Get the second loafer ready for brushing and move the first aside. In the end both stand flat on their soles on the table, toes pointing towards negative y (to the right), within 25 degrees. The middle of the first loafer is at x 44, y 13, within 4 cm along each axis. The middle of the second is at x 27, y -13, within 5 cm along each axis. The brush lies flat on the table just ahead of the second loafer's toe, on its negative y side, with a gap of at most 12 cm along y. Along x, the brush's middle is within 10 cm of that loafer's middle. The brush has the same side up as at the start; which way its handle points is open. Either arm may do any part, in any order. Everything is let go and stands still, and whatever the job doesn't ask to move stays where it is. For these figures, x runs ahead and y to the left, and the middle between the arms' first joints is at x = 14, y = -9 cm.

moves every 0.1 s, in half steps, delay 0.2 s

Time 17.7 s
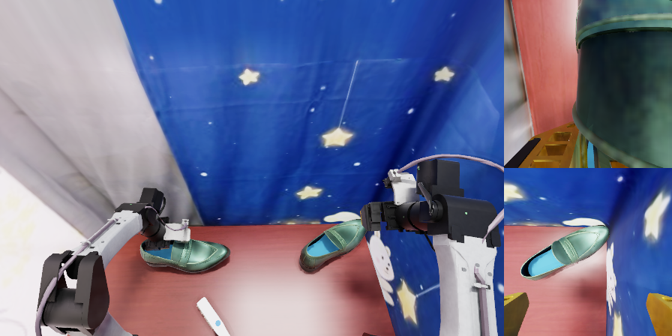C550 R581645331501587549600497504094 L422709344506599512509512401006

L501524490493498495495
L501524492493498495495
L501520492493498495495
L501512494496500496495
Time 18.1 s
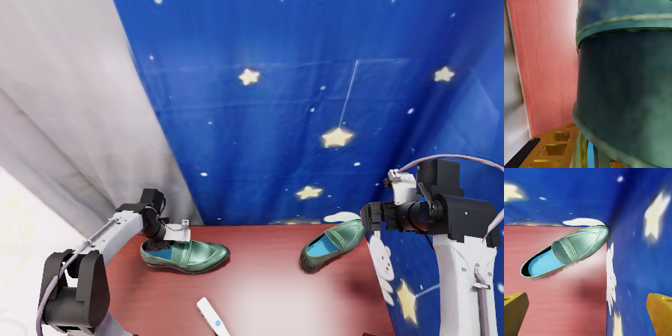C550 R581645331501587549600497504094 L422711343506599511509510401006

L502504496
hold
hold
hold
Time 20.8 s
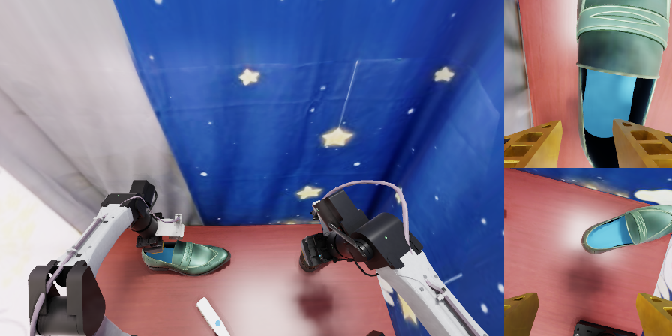C550 R539659316492594534596498529075 L421694339509599506510505401040

R429530473490496497500 L488422477508502503500
R427528476490494497500 L487426473508502503500
R425526476492494497493 L491446487508502503500
R421522478492492499493 L494468497506500503500
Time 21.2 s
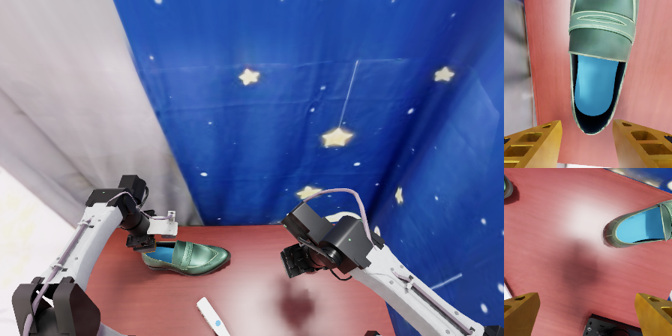C550 R527666311493596526593497536075 L419683334509599507510506401040

R415516479494492501500 L496484500
R412510481494492503495 L496488500
R407508478494490505495 L496488500
R409510478492490505500 L496488500
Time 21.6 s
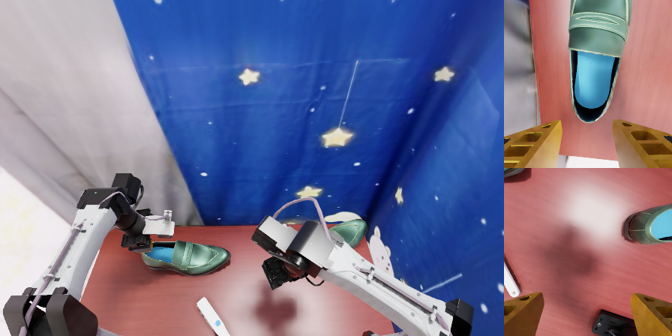C550 R515672306496598519590495543066 L419681334509599508510508401040

R407512476492490505500 L496490502
R407514474492490505500 L498492500
R406514472492490505500 L500494500
R406516472490490503500
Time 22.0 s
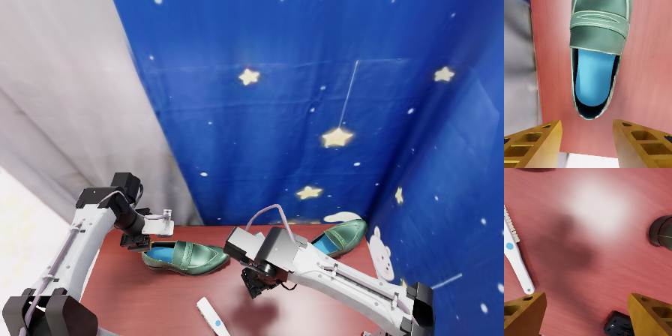C550 R502676302498599514587495550064 L419679334508599509510508401040

R406516472490490503500
R410518471490490501500
R414522469490490501500
R414526469492490501500
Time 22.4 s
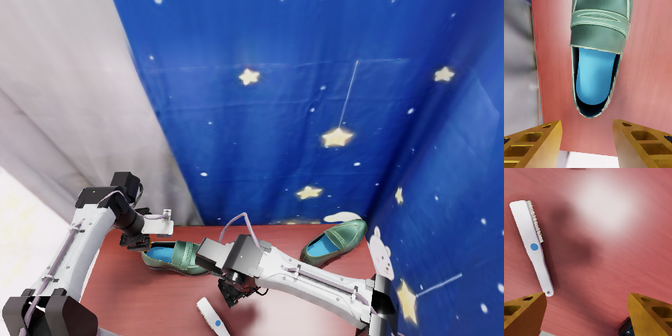C550 R486681297498600509583497556064 L418679334508599509510508401040

R416530467492490501500
R422540468492490499500
R431544471492490499500
R439542474492492499500
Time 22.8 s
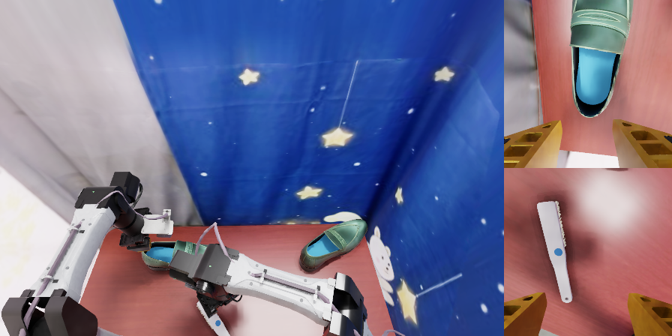C550 R475687293499600505579497561064 L418679334508599509510509401040

R451532479492494501500
R462528484494494503500
R470526487496496504500
R475524489496496504500
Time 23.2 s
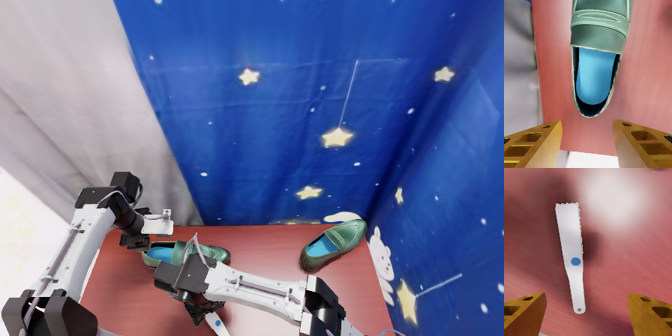C550 R469695291502600502577497563064 L418679334508599509510509401040

R481526488496496502500
R487530487496494498500
R491534487496494496500
R491534487496494496500
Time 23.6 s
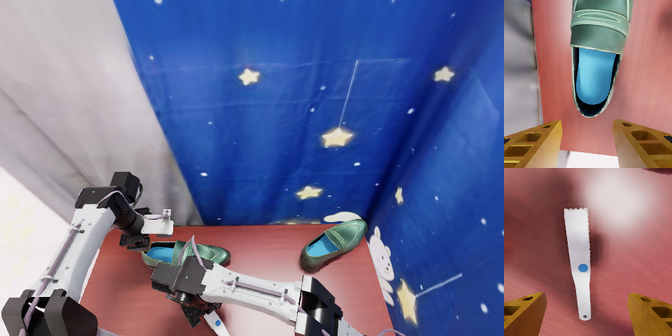C550 R466697291499600502577499564064 L418679334508599509510509401040

R493534487496494496500
R493532487498494496500
R495528488498496496500
R495522488498496496500
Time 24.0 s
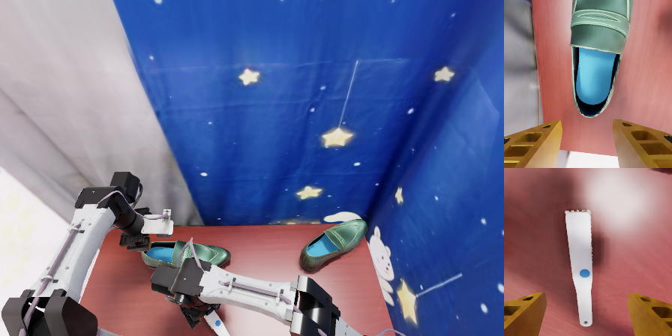C550 R465699290500600501576499565064 L418679334508599509510509401040

R497518490
R495516490
R495514490
R495514490
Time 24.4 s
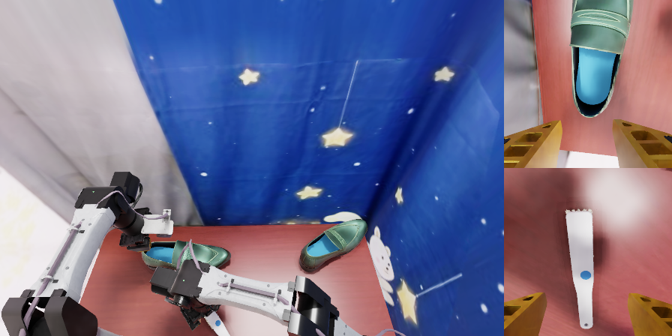C550 R465701290501600501576499565064 L418679334508599509510509401040

R495510492
R495504494
R496500498
hold
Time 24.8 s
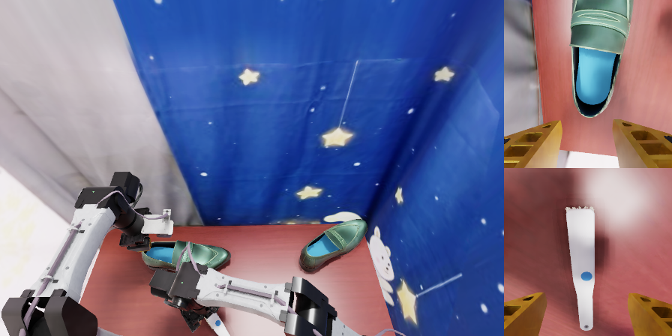C550 R465702289502600500575498566064 L418679334508599509510509401040

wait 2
R494528497
R491554495
R503556492
R513558493497500492500
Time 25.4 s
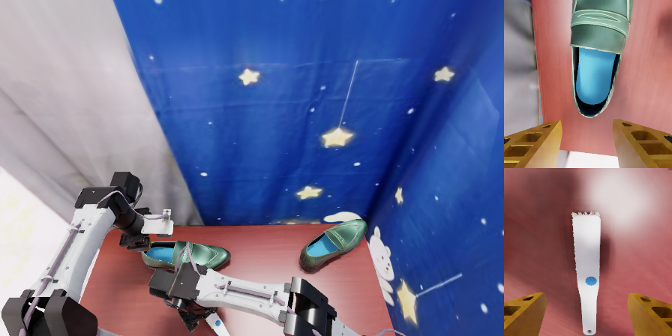C550 R462705289498600501575501566064 L418679334508599509510509401040

R512552497
R512548497
R514544497499500492500
R512538497499500494500
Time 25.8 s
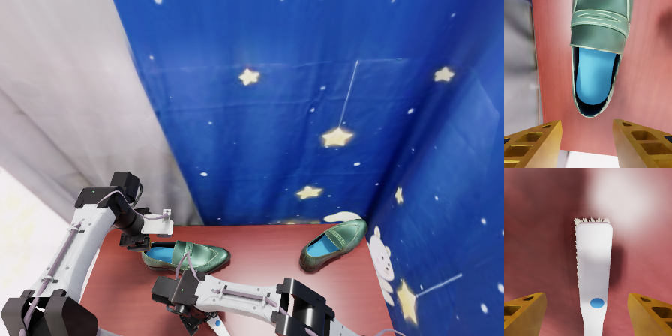C550 R462713288499600501575500567064 L418679334508599509510509401040

R512532497
R514528497
R512526497
R512526497
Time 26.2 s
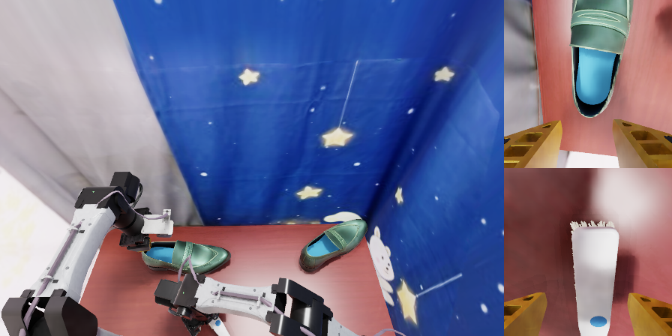C550 R462718288499600500575500567064 L418679334508599509510509401040

R512526497
R514524497497502494500
R512518499
R512512499
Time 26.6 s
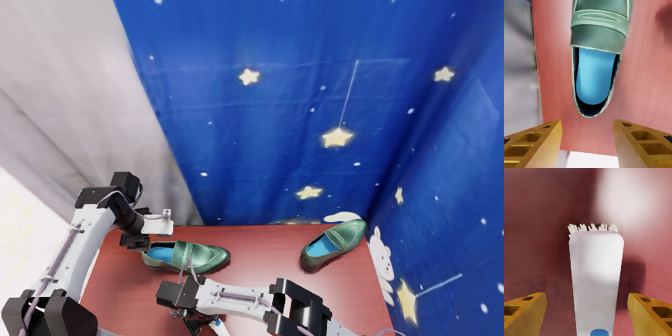C550 R462721288500600500575500567064 L418679334508599509510509401040

R512510499
R510508499
R510508501
R512508501
R510506501
R506504501
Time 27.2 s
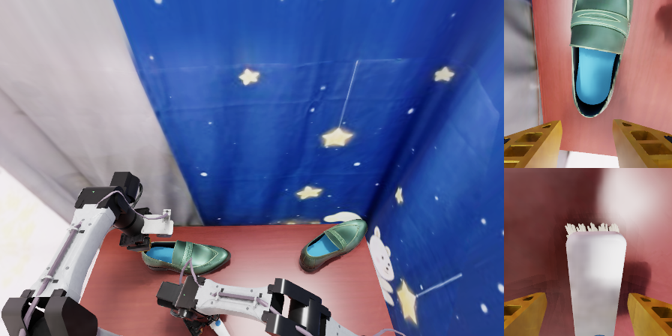C550 R463722288501600500575500567064 L418679334508599509510509401040

hold
hold
R502500502500500500460
R502500502500500500460
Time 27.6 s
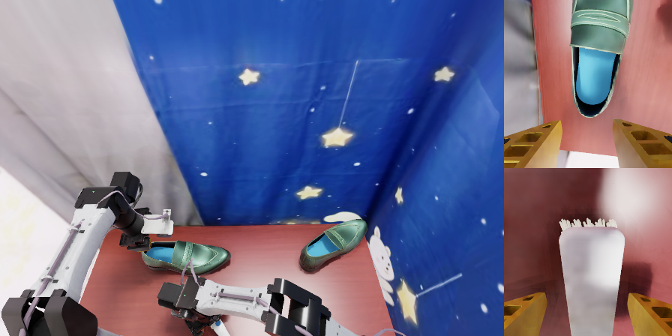C550 R463722288501600500575499567064 L418679334508599509510509401040

R500498500500500500460
R500498500500500500470
R500498500502500500470
R500498500502500500470
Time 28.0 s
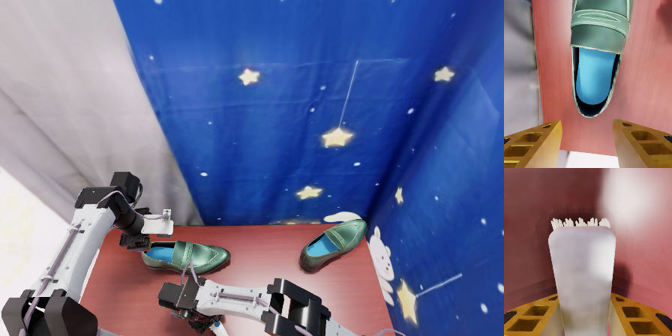C550 R463723288502600500575499567030 L418679334508599509510509401040

R500478502
R500460502
R496432502
R484406504503500508490
R473416507503500514490
R473436507504500516490
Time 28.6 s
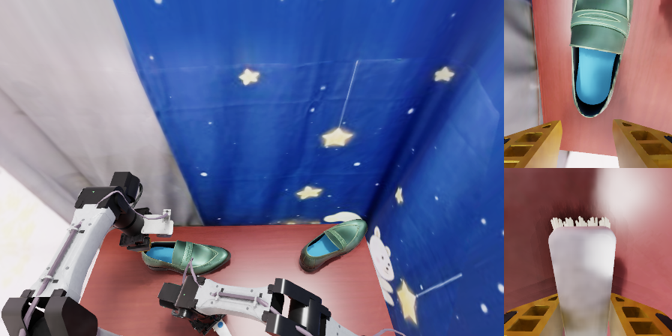C550 R466719287508600498574496567030 L418679334508599509510509401040

R481450506503500514490
R482454504503500512490
R482454504503500512490
R482454504503500512490
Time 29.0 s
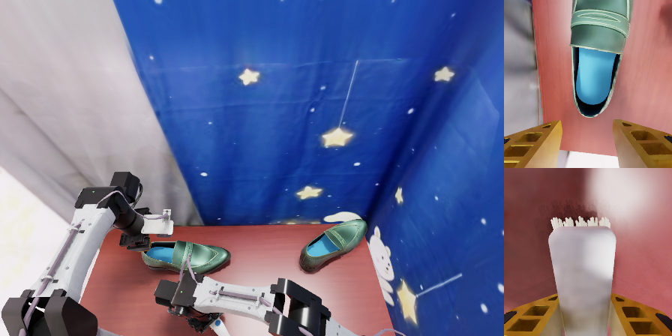C550 R465716287506600498574496567030 L418679334508599509510509401040

R484460504503500512490
R490468503503500508490
R494480503
R498494500
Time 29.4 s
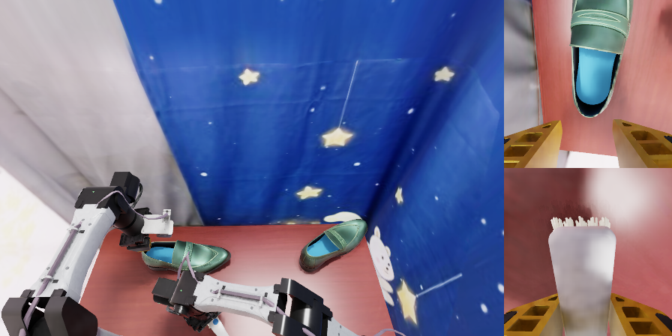C550 R463711288502600500574499567030 L418679334508599509510509401040

hold
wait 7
R528502501500506500490
R555504502500510500490
R579502506500516498490
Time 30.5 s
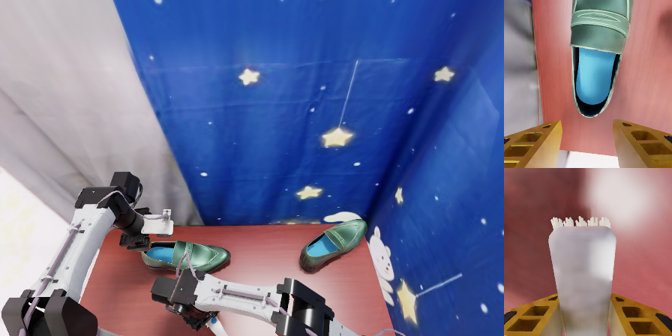C550 R464711288501600500575499566030 L418679334508599509510509401040

R587502507500520500490
R592506514500526498490
R568510515500520496490
R566512515500522498490
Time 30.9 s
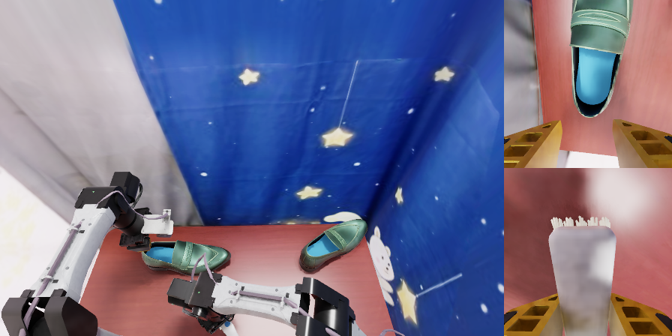C550 R476709287500600500579500561030 L418679334508599509510509401040

R574516514500524498490
R594512516498528496490
R568508515500522498490
R566510513500524498490
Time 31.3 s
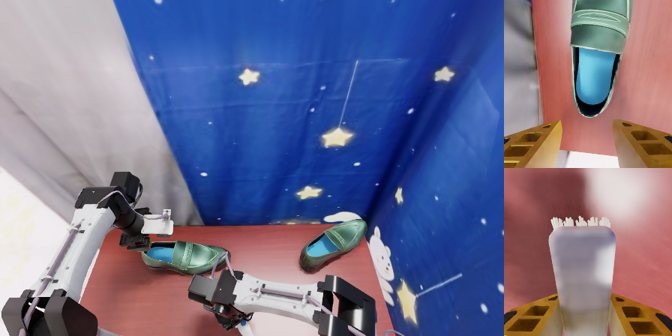C550 R488709288501600500586499552030 L418679334508599509510509401040

R574516512500526498490
R594516516498532496490
R570514515498526496490
R566514515498526498490
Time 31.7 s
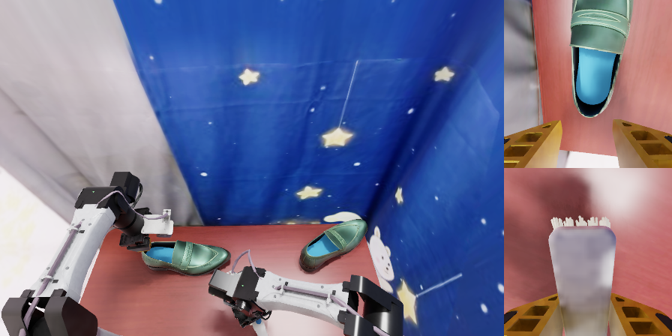C550 R501709290500600500592500539030 L418679334508599509510509401040

R576518514498528496490
R594518514498532496490
R568514511498524498490
R566514513498524498490
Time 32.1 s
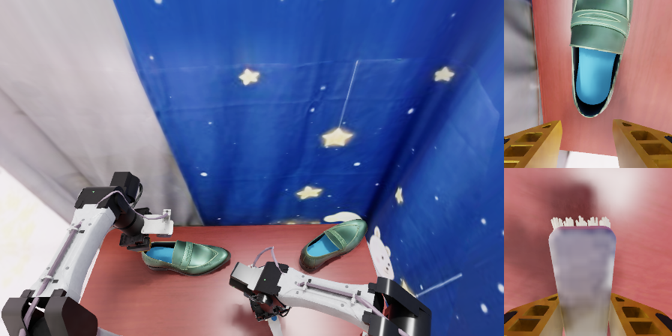C550 R511709292500600500596500527030 L418679334508599509510509401040

R574518514498528496490
R592518516498532496490
R566516511498524496490
R566516513496524496490
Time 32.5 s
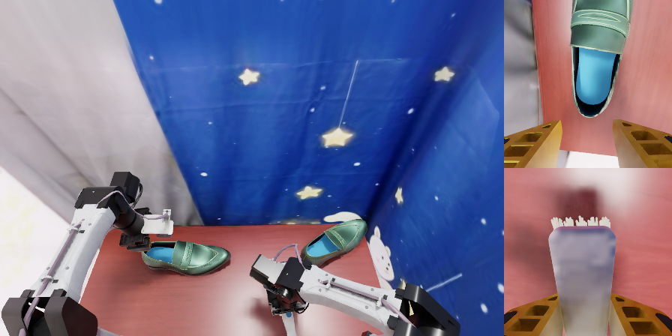C550 R522709295499600501599501513030 L418679334508599509510509401040

R576518516495526494490
R592518518495530494490
R567516509495518494490
R568518511493516495490
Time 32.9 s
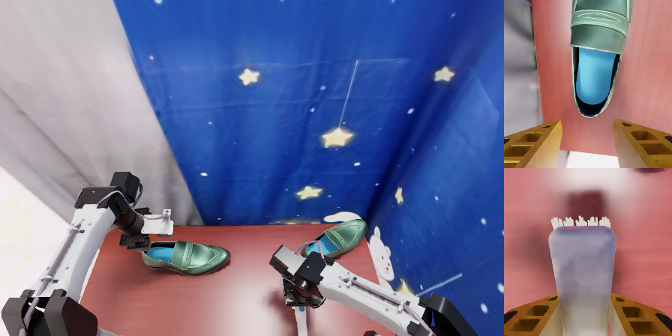C550 R532708299498600502600502496030 L418679334508599509510509401040

R576520514493518495490
R590520518493524495490
R567518509493514495490
R565518509492512497490
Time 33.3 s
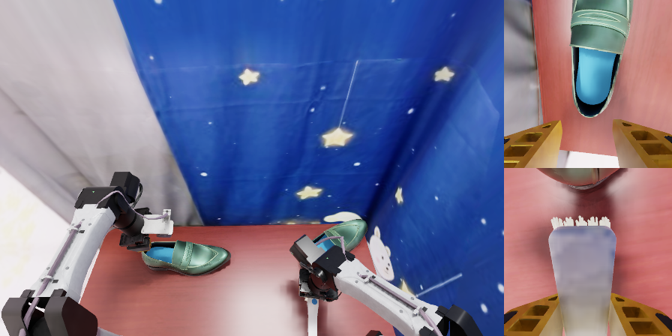C550 R543708304498600503598502481030 L418679334508599509510509401040

R572518514492514497490
R585518521492518497490
R559518510492510497490
R558520512490508499490
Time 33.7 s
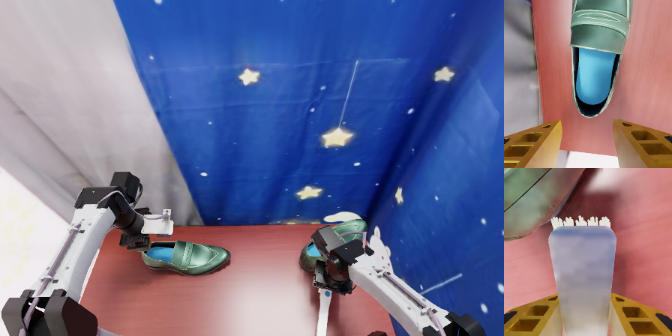C550 R554708309499600504595502468030 L418679334508599509510509401040

R566522517490510499490
R577522526490516499490
R553516523494508501490
R546522531498506500490
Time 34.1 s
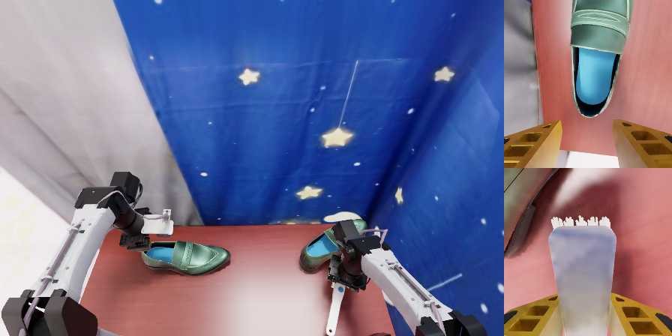C550 R567710311501600499590499457030 L418679334508599509510509401040

R546526533498506502490
R550532531496506500490
R539526524496504500490
R526528517
